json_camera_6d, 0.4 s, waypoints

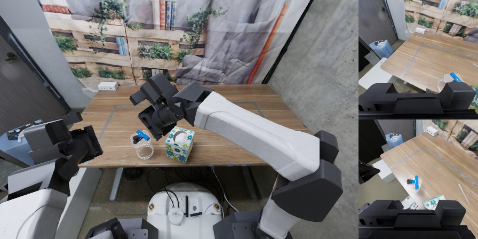R -75 51 489, -49 22 84, 65 -56 52, 38. L -315 110 477, -34 -16 93, 91 -32 28, 44. Camera 627, -1 -69 -72
{"right": {"position": [-0.075, 0.051, 0.489], "rotation": [-0.583, -0.802, -0.133, 0.646, -0.556, 0.522], "gripper": 0.038}, "left": {"position": [-0.315, 0.110, 0.477], "rotation": [-0.252, -0.935, -0.250, 0.906, -0.319, 0.277], "gripper": 0.044}}

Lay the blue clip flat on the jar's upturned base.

{"right": {"position": [-0.076, 0.027, 0.463], "rotation": [-0.535, -0.820, -0.204, 0.647, -0.552, 0.526], "gripper": 0.037}, "left": {"position": [-0.315, 0.110, 0.477], "rotation": [-0.253, -0.935, -0.250, 0.906, -0.319, 0.278], "gripper": 0.044}}
